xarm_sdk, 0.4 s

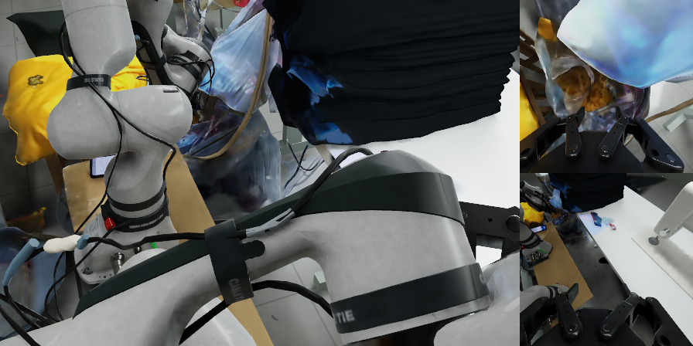R 278 -370 936, 30 46 -84, 83 -55 0, 89. L 214 748 490, 21 32 -92, 82 -57 -1, 69. Camera -49 -618 1465, 26 70 -67, 94 -35 0
right.set_servo_cartesian([278.1, -370.0, 936.0, -179.9, -33.1, 56.5])
right.set_gripper_position(850)
left.set_servo_cartesian([214.4, 748.3, 490.2, -179.3, -22.4, 54.7])
left.set_gripper_position(655)

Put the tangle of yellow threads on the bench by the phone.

right.set_servo_cartesian([278.2, -370.2, 936.0, -179.9, -33.1, 56.5])
right.set_gripper_position(846)
left.set_servo_cartesian([223.3, 763.5, 463.7, -179.7, -24.8, 59.2])
left.set_gripper_position(660)
